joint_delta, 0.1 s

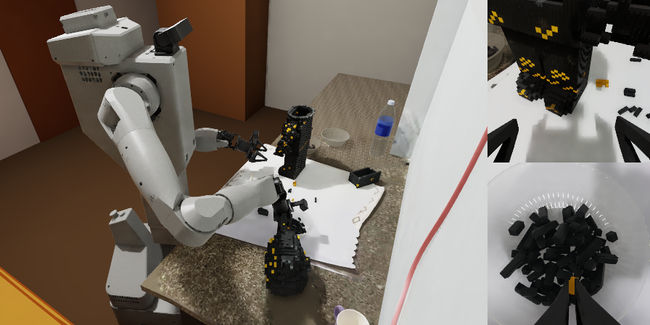R joints -59 -46 93 101 -121 -21 -57, 547 -141 40, 34 3 -94, 4 -100 -2, 6. L joints -32 3 4 -126 4 26 -1, 441 253 122, 92 2 -38, 2 -100 -2, 89. Camera 450 -1053 964, -7 82 -56, 100 9 0

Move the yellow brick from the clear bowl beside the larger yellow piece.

R499499500502499498496494 L500501504500502501502500
